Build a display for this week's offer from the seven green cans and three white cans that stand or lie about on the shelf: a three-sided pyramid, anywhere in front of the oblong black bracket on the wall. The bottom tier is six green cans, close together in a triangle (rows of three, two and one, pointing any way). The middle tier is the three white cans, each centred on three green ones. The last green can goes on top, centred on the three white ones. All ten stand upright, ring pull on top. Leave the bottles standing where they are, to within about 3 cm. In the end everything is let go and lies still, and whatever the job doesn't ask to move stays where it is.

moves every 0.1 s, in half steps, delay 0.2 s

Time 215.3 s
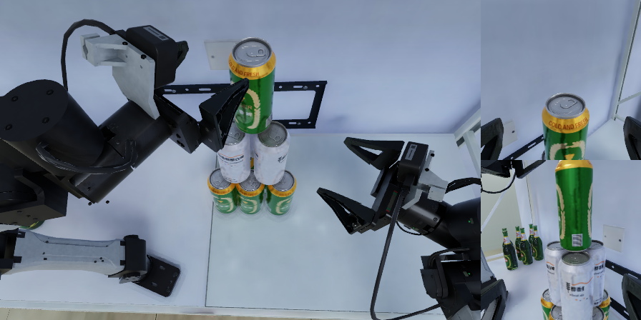C562 R529601305417491554554503584098 L486563320565497576576500435098

L506500500
L506500500
L506500498
L504500500
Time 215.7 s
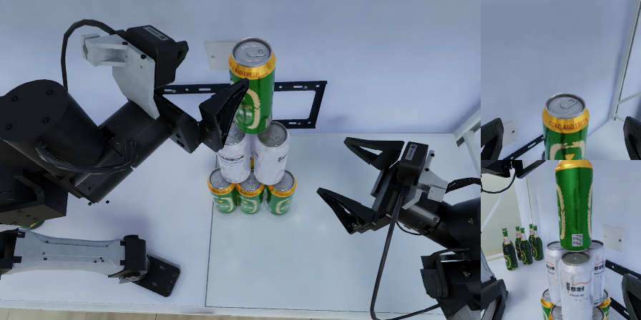C562 R529601305417491554554503584098 L486563320565497576576500435098

L506500500
L506500500
L506500498
L506500498
L506500500
L506500500
L506500500
L506500500
L506500500
L506500498
L506500498
L504500500
L506500500
L506500500
L506500498
L506500498
L506500500
done
